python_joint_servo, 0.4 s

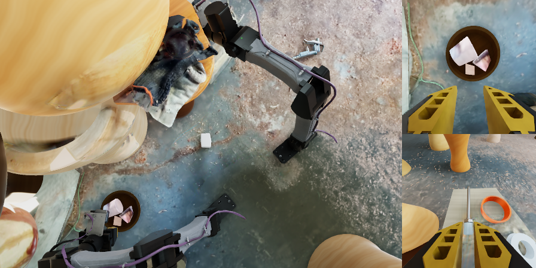R joints 9 113 102 -22 7 4, 572 -168 241, 84 -1 -55, 0 -100 0, 13. L joints 59 119 107 -82 12 102, 226 543 124, 15 -16 -98, -68 -73 2, 39. Camera 174 145 994, 11 -9 -99, -64 -77 0
right.servo_j([0.149, 1.978, 1.776, -0.382, 0.127, 0.075])
right.gripper.move(0.013)
left.servo_j([1.037, 2.082, 1.870, -1.429, 0.212, 1.788])
left.gripper.move(0.039)

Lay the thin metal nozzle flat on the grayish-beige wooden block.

right.servo_j([0.146, 2.031, 1.770, -0.390, 0.116, 0.097])
right.gripper.move(0.000)
left.servo_j([1.037, 2.082, 1.871, -1.429, 0.212, 1.788])
left.gripper.move(0.040)
